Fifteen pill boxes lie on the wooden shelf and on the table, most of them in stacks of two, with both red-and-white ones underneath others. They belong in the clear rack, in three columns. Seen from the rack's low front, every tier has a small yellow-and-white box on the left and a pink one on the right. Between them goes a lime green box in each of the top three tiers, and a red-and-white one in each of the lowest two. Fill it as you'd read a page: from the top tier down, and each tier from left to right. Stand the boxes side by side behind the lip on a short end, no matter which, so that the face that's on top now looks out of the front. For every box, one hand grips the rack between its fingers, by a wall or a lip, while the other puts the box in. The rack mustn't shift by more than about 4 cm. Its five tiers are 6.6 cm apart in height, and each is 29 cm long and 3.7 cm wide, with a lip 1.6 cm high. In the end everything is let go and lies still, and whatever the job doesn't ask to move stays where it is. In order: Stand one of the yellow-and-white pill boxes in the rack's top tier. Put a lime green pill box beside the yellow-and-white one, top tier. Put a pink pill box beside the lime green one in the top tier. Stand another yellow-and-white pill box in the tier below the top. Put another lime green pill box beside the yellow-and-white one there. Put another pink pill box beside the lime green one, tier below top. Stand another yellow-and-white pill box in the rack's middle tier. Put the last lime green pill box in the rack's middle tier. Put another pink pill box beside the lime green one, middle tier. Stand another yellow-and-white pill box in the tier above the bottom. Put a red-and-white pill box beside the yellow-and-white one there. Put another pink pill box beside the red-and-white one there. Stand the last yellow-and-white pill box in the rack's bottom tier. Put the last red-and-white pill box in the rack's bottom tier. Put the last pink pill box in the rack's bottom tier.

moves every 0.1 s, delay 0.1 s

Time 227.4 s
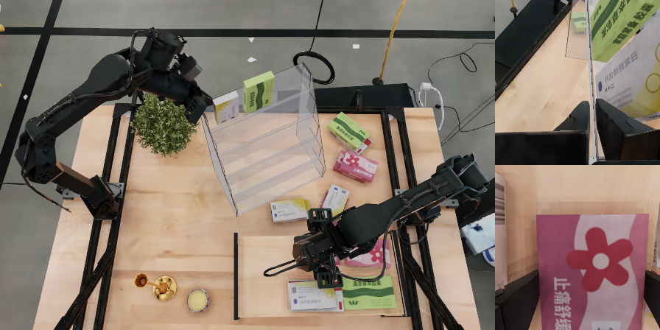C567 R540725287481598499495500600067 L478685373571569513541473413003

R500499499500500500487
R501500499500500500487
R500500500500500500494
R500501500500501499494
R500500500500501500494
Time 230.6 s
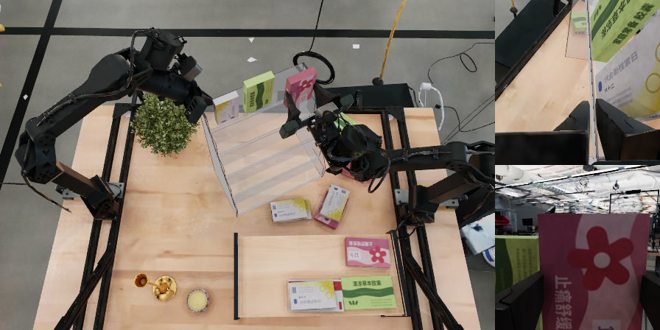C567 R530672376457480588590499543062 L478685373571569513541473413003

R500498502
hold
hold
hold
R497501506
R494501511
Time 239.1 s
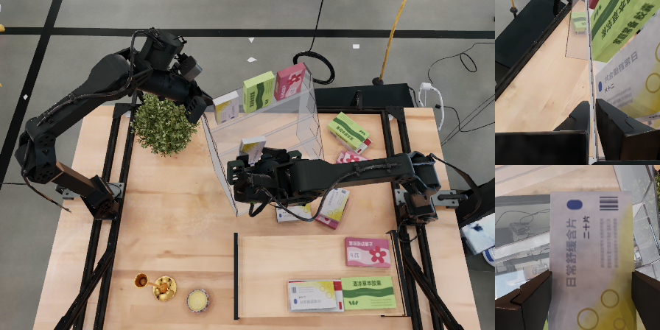C567 R500695347462551577407478469053 L478685373571569513541473413003

R488478506517494489500
R492486503510497493500
R496493501504499497500
R499498500
hold
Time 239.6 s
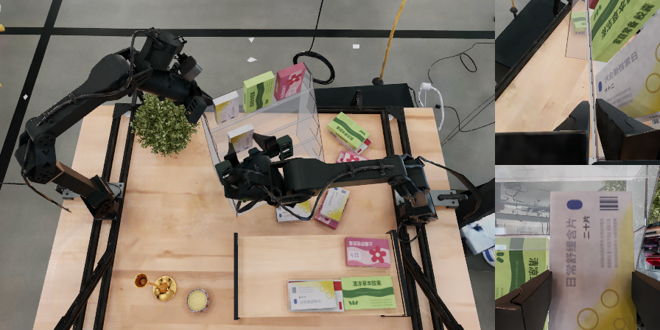C567 R495686349461539584409499458053 L478685373571569513541473413003

hold
hold
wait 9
R496500506
R493500511
R491502517499500501500
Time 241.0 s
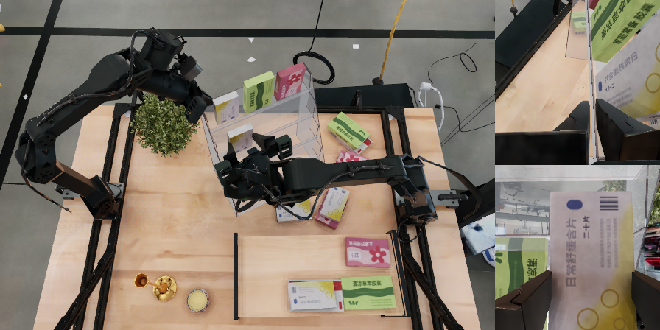C567 R494686350462539584409500458053 L478685373571569513541473413003

R490504519
R490509518
R491512516
R494518509
R497521503
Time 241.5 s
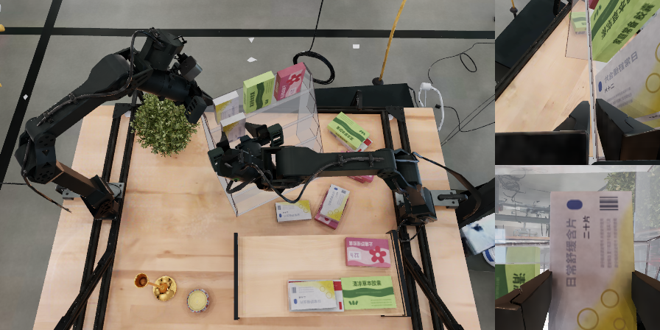C567 R490690358461540583409499459053 L478685373571569513541473413003

R499518499
R500512499
R500505500500499500516
R500502500500499500516
R500500500500500500511
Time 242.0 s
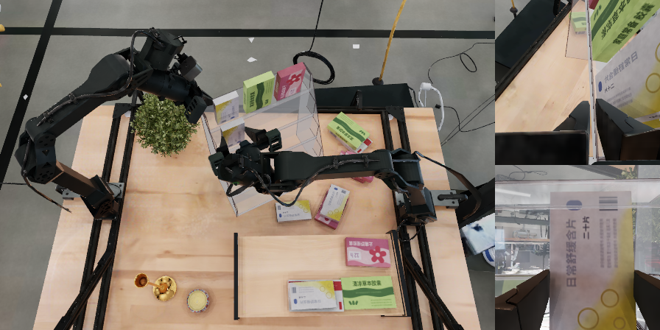C567 R490696359461540583409499458062 L478685373571569513541473413003

hold
hold
hold
hold
hold
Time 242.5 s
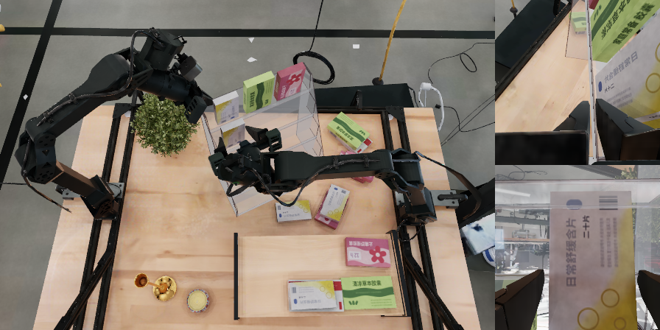C567 R490696358461540583409499458067 L478685373571569513541473413003

R503498495
R505496491
R510494481499499499500
R514491474
R523497465497494495506
R531504459496490490506
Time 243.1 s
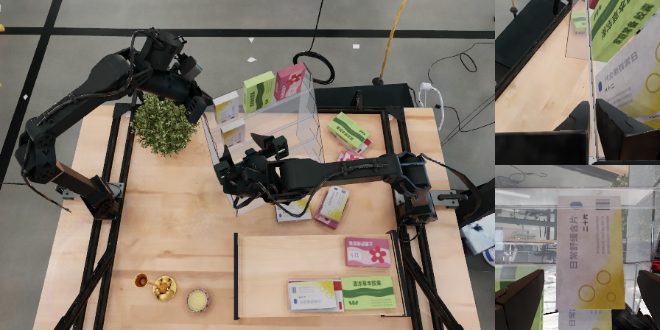C567 R495694350460541582410500456069 L478685373571569513541473413003

R537511454495487487510
R540512450494485486507
R542513449493484487500
R543513450493483487500
R543514451493483488500
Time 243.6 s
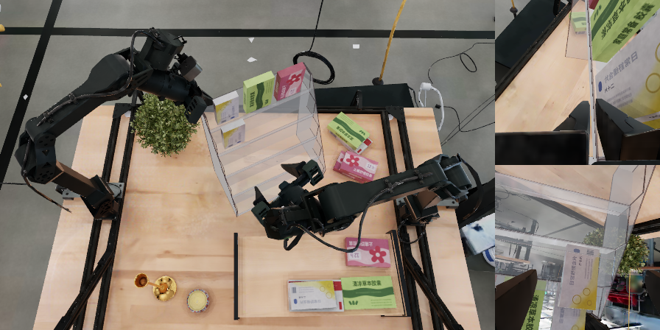C567 R514698326453558566424512436079 L478685373571569513541473413003

R543513451493483489500
R544514451493482489500
R544514451493482489500
R544513451492481490500
R545513451492481490500
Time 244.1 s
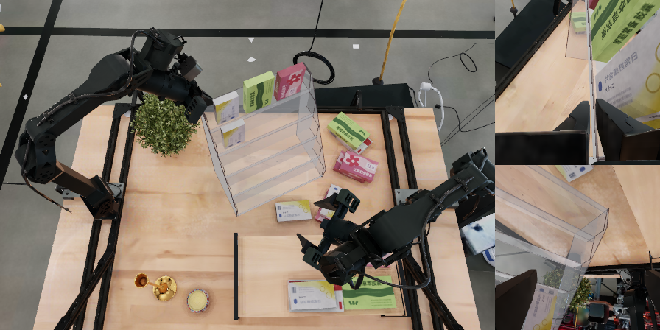C567 R535704301449574543450515415079 L478685373571569513541473413003

R546512452492481490500
R546512452492481491500
R546512452492481491500
R546512452492480491500
R540510459492483492500
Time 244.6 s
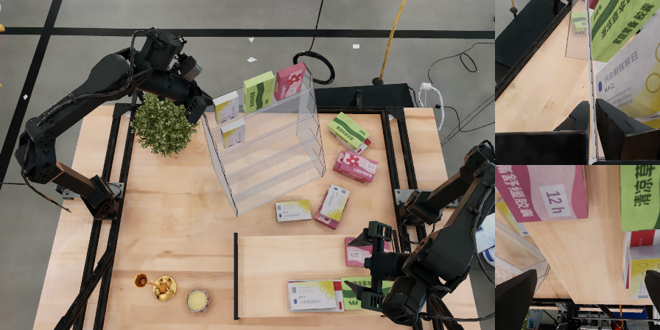C567 R558709276452587515483508402079 L478685373571569513541473413003

R535508466493486494500
R523505477496491496500
R515504486498494497500
R506502494499497499500
R503501498
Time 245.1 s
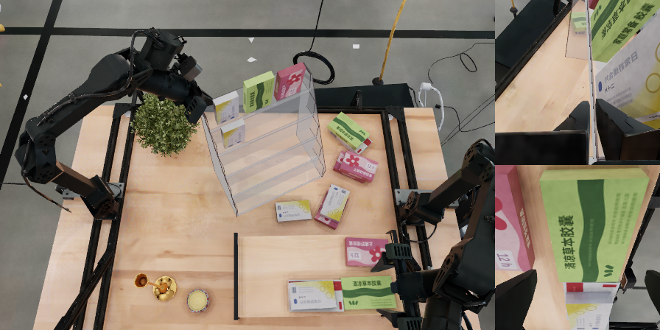C567 R571713263458591500501500400079 L478685373571569513541473413003

hold
hold
hold
R499505501
R498510501
R498516500
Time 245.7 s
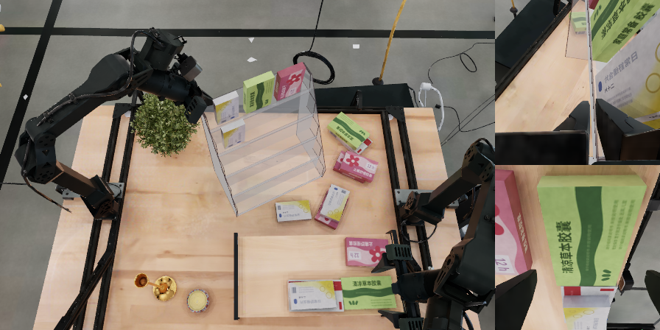C567 R571714263458591499502500400079 L478685373571569513541473413003

R498518499
R498519499
R498518499
R498514499
R498510499
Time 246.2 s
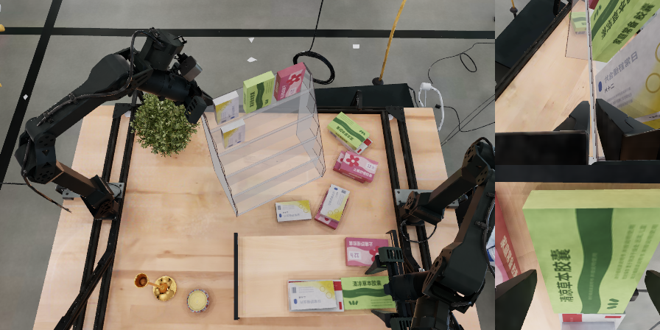C567 R570722263458591499502500400079 L478685373571569513541473413003

R499505499500500499494
R500502499500500499494
R500500499499500500487
R500500500500500500487
R500500501500500500487
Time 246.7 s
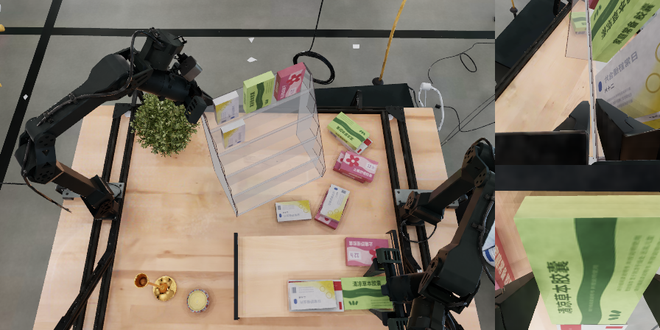C567 R570725263459591499502500400069 L478685373571569513541473413003

R500500500500500500487
R500500500500500500487
R500500500500500500494
R500500500500500500494
R500494500500500500494
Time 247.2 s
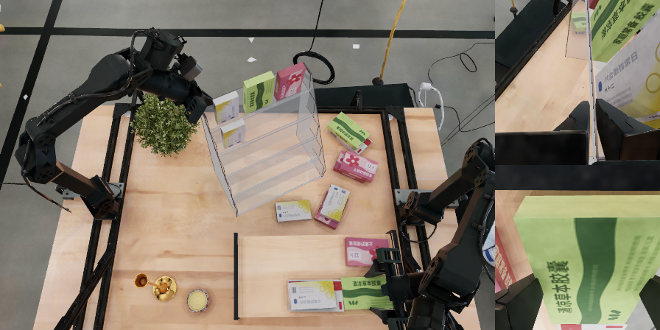C567 R570724263459591499502500400065 L478685373571569513541473413003

R500487500500500500504
R499479501499502501500
R499476503498503501500
R496476511493513504500
R493479518489522507500
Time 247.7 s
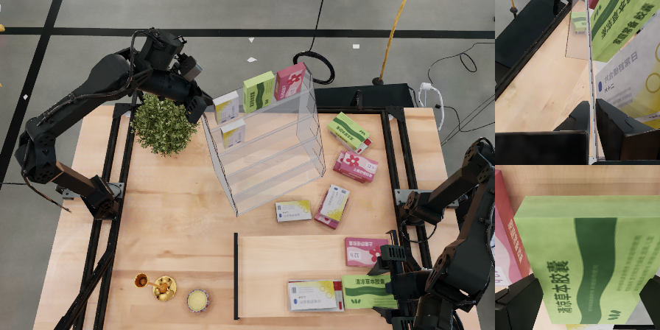C567 R569716264457590499498497400065 L478685373571569513541473413003

R488482525485530510500
R485482529483533512500
R481484530483535513500
R479486530482536513500
R478488531482536513500
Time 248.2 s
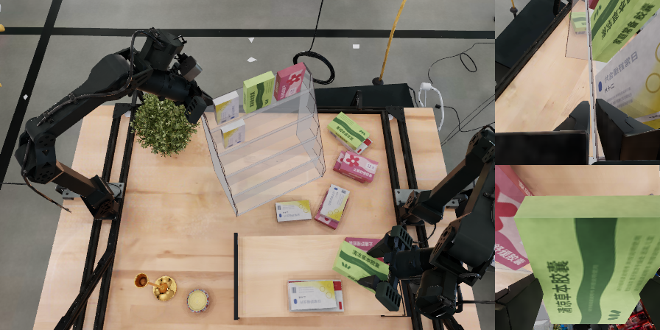C567 R562707277440580505451468419065 L478685373571569513541473413003

R478488532482535513500
R478488532482534514500
R478488532482534515500
R478489533482534516500
R478489533482534516500
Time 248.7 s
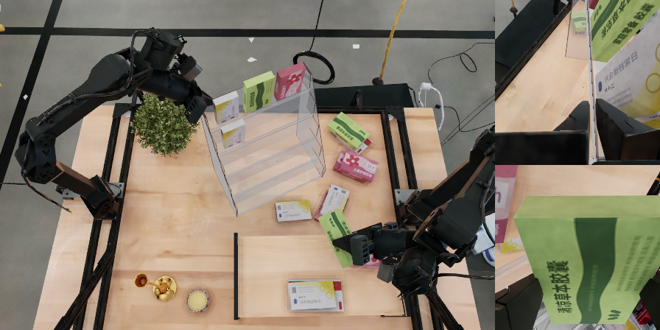C567 R551702293429567523429435472065 L478685373571569513541473413003

R478490535482534517500
R478490534481533518500
R478489534481532519500
R478490534482531519500
R479490535482531520500
